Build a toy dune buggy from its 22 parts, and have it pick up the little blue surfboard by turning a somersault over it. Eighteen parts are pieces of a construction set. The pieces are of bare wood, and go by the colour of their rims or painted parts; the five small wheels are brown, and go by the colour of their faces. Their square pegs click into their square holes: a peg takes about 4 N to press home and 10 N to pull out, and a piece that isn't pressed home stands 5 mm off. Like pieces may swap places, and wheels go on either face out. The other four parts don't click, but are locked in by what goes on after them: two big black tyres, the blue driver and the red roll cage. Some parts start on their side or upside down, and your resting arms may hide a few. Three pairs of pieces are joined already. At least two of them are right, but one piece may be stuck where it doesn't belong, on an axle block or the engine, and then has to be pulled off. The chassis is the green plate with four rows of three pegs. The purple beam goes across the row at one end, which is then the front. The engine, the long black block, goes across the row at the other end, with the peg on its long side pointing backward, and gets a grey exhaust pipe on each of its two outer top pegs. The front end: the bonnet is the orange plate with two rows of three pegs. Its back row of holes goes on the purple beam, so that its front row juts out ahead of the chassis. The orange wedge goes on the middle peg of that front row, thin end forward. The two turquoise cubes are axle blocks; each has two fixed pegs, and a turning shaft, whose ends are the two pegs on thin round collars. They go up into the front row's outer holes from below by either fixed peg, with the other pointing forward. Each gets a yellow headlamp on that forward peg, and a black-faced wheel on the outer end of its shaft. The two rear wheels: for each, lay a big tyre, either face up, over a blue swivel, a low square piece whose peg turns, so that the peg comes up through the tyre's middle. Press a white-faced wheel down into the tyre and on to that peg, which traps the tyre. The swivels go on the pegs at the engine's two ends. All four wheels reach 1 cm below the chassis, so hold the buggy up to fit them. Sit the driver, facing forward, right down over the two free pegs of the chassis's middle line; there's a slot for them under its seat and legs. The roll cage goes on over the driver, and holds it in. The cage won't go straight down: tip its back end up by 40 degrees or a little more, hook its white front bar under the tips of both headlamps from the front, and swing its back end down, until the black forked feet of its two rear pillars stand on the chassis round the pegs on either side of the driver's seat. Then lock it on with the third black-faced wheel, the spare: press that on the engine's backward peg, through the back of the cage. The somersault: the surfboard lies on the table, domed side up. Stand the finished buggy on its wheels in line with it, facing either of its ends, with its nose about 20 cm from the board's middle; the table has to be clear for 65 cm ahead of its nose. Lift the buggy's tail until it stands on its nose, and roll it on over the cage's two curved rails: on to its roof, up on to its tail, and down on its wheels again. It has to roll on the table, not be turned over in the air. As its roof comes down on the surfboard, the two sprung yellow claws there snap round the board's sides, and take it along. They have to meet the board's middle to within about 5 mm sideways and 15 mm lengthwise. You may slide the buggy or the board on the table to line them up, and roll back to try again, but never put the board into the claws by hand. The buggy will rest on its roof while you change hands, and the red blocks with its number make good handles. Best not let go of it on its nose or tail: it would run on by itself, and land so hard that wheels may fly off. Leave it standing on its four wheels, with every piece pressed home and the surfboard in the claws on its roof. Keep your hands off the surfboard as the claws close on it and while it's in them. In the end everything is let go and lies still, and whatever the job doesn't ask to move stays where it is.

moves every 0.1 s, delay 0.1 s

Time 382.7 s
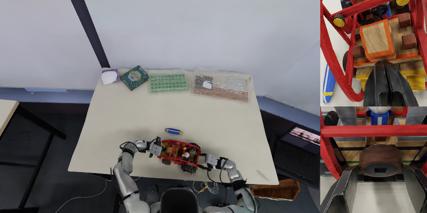C562 R554742294417548526530499595051e595702239 L512738307584554498474537411000e463690274

R493495501502498502490 L509496495500503497500
R495496501 L506498496500502498500
R497498501501499501490 L504499497500502499500
R498499501 L502500499500501500500
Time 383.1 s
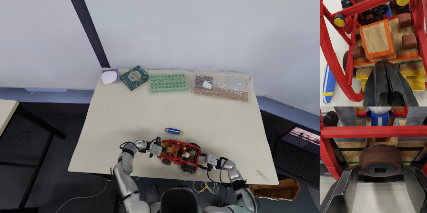C562 R554742294416548526529499596051e595702239 L512738307585553498474537411000e463690274

R500500500501500499490 L499501500500500501500
hold
L501501498
hold
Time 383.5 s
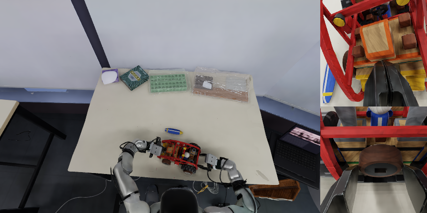C562 R554742294417549526530499595051e595702239 L512738307584553498474536411000e463690274

hold
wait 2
R500500500500499500514
R500500500500499500508
hold
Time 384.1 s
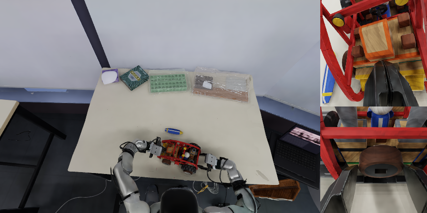C562 R553742294417548526528497596059e595702239 L512738306584554496474536410000e463690274

hold
hold
hold
hold
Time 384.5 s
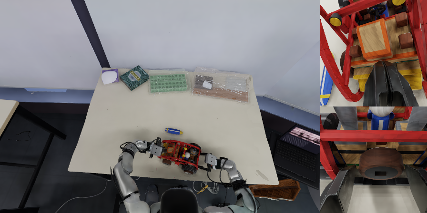C562 R554742294417549526529498596058e595702239 L512738306584554496473536411000e463690274

R515497497501499498500 L485488504500497500500
R531495493502497497500 L471476507499495499500
R530482493507490489500 L449474502496487499500
R519470495512483483500 L439479495493480498500
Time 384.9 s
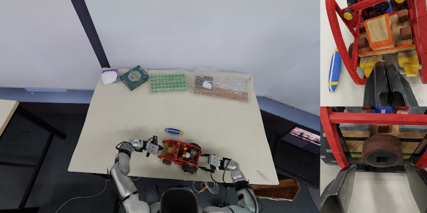C562 R559742292418552524526497597058e596699239 L505734308584554501478536409000e459687271

R504459496514478478500 L430486488491476498500
R493455496514476478500 L432491484490477498500
R491453496513477477500 L441492487492481498500
R491454495513477476500 L450494489493483498500e484499473
